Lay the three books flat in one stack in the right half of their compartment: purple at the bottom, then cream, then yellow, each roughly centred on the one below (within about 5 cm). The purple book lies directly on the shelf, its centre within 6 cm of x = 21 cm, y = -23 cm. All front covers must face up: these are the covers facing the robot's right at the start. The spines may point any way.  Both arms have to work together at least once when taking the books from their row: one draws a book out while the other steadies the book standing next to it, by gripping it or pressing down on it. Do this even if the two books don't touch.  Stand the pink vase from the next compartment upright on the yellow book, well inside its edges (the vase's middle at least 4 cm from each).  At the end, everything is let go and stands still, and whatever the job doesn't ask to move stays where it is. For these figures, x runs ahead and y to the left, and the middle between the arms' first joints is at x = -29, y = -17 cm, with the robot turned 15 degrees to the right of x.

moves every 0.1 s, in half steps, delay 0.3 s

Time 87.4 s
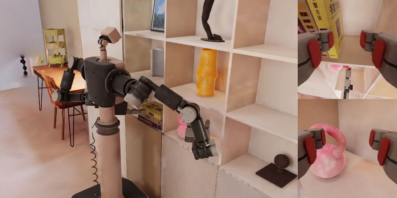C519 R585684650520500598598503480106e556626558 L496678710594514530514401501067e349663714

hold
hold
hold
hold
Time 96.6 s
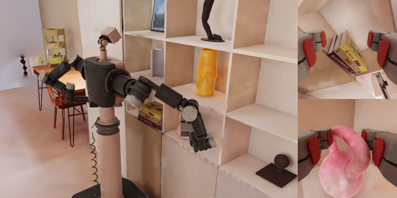C519 R572683671507500600600502493077e557625568 L449677740588517544539420454103e318638733

L493502503
hold
hold
hold
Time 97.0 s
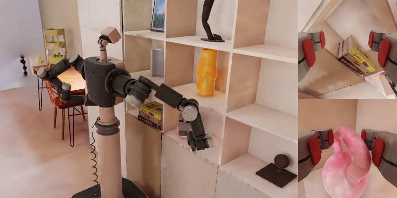C519 R570683673508499600600503492071e557625569 L441677745587517546542426447106e316632737

R496502502500500500485
R494502505500500500485
R494506508500500500487
R494512508500500500485
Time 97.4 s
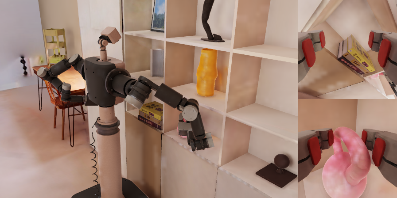C519 R570683673508499600600503492061e557625569 L441677745587517546542426447106e316632737

R495522504500500500493
R499530502
R500522500500500500496
R500512500500500500486
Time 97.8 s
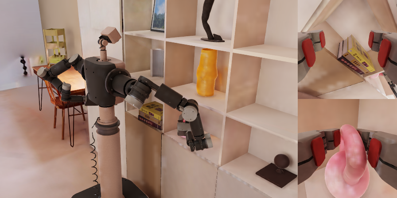C519 R569685674507500600600503493034e557626570 L441677745587517546542426447106e316632737

R500504500500500500488
R500500500500500500492
R500496500
R500496500
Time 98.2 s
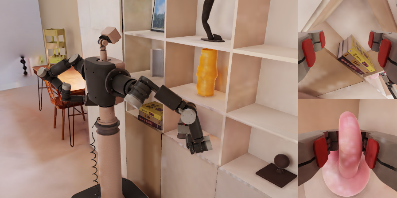C519 R569689674507500600600503493014e555630571 L441677745587517546542426447106e316632737

R500484500500500500505
R500470500
R502466501500500500505
R502470501
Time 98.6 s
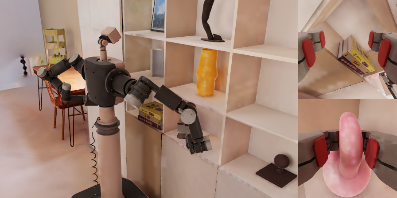C519 R568689674507500600600503493008e556629571 L441677745587517546542426447106e316632737

R503482500
R503494500
hold
hold
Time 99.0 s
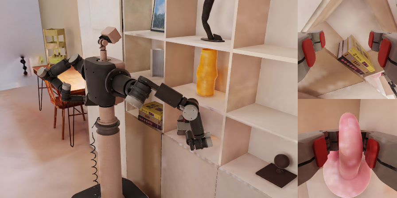C519 R568683674507501600600504493009e558624570 L441677745587517546542426447106e316632737

hold
R482494480500504500500
R468490459500508500500
R453486436500512500500
R440482419500514500500
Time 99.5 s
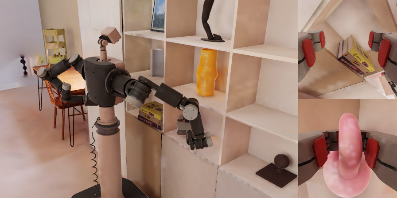C519 R567683673508500600600503492009e558623568 L441677745587517546542426447106e316632737

R434482410500516503500
R434484407500516503500
R426482414499516502500
R419480421499516502500
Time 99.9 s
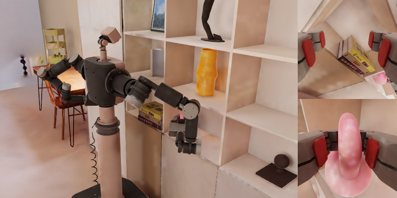C519 R557678659516500599599502484009e557623560 L441677745587517546542426447106e316632737

R404472465499508504500e474558508
R392464506e475558531
R393458546500492503500
R401460569500488503500
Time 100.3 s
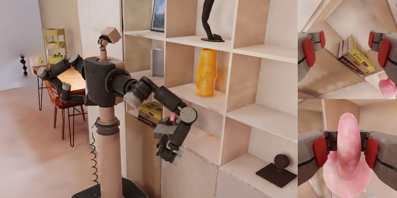C519 R540674643527500596596502473009e553632554 L441677745587517546542426447106e316632737

R404462581500490503500
R406462585502492501500
R412464591500492503500
R417468598500494503500e457538590
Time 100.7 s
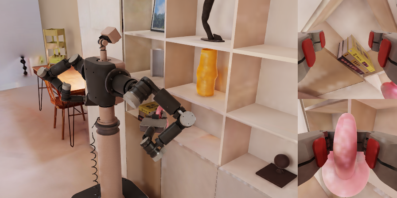C519 R518666653522501598598502478009e548641563 L441677745587517546542426447106e316632737

R425472604e450534597
R427476610502496501500
R441478615502500501500
R452480618
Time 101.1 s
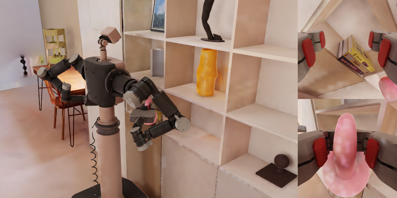C519 R500660673517501598598502483009e540650579 L441677745587517546542426447106e316632737

R480486609500506503500
R509488600502512501500
R537490586502516501500
R556492573502516501500
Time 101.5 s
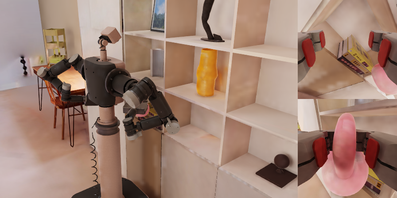C519 R489657697518502598598503482009e530654595 L441677745587517546542426447106e316632737

R567496564500516500500e499478532
R573496560500518500500e499476532
R571496559502518501500
R571496559502518501500
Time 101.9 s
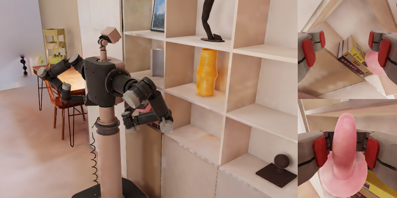C519 R497656715528501596596503472009e526652604 L441677745587517546542426447106e316632737

R566498553500516500500
R559496548500514500500
R536506529500510500500
R515518513
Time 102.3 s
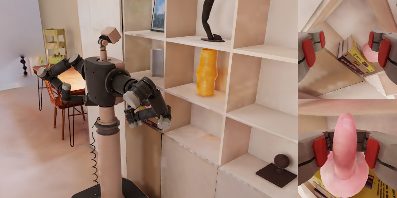C519 R512656727541501591591503459009e525648609 L441677745587517546542426447106e316632737

R504526505
R502526501
R500514500
hold
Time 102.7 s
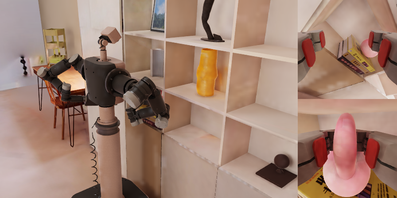C519 R519658733546501589589503454009e524647612 L441677745587517546542426447106e316632737

hold
hold
R498500499500500500521
R498500499500500500521
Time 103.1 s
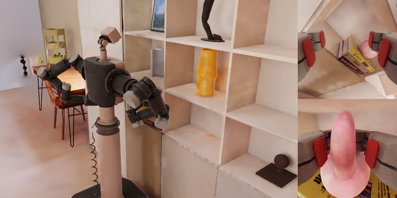C519 R520660733546500589589503454009e523648612 L441677745587517546542426447106e316632737

R496500495500500500528
R495500489500500500520
R489500477500500500527
R482500467500500500520
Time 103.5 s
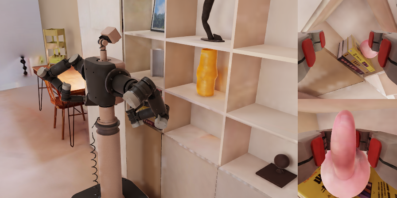C519 R520660733546500589589503454037e523648611 L441677745587517546542426447106e316632737

R470502446500500500527
R463502429500500500519
R458504422500500500523
R457504420500500500516
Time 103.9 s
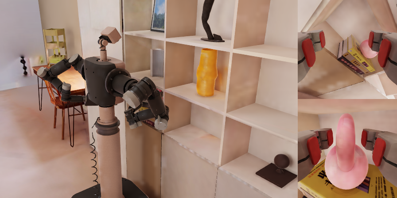C519 R516659727546500589589503454077e522650610 L441677745587517546542426447106e316632737

R460504426499498502506
R465504435
R481502464
R493502490
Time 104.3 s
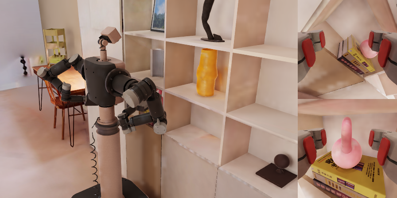C519 R508659711546500589589503454106e518656605 L441677745587517546542426447106e316632737

hold
hold
hold
hold
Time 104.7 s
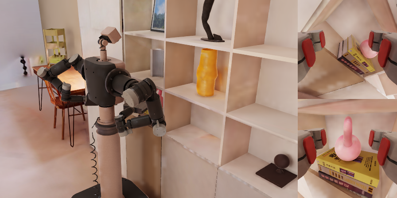C519 R504660704546501589589503454106e516658603 L441677745587517546542426447106e316632737

hold
hold
hold
hold
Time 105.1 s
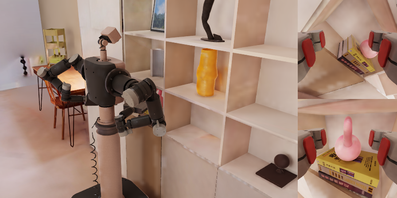C519 R504660704546501589589503454106e516658603 L441677745587517546542426447106e316632737

hold
hold
hold
hold
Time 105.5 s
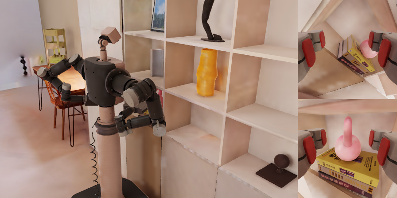C519 R504660704546501589589503454106e516658603 L441677745587517546542426447106e316632737

done
